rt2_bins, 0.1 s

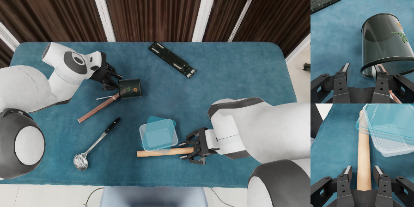R 378 -142 20, -4 71 -71, 100 5 0, 41. L 698 138 44, 5 -65 -76, -100 -9 1, 40. Camera 212 -21 868, 41 -1 -91, -2 -100 0

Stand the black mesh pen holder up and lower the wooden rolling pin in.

0 128 128 128 128 128 128 133 128 128 128 128 128 128 134
